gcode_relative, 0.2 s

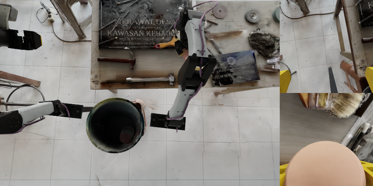R 420 -359 97, -12 -38 -92, 52 -81 27, 59. L 276 349 317, 45 -2 -89, -1 -100 2, 94. Camera 59 -98 817, 12 -3 -99, 11 -99 4

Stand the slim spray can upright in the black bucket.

T1 G91 G1 X-20.0 Y19.7 Z10.2 A4.1 B1.2 C4.6 S19.0
T2 G91 G1 X0.0 Y0.0 Z0.0 A0.0 B0.0 C0.0 S94.4
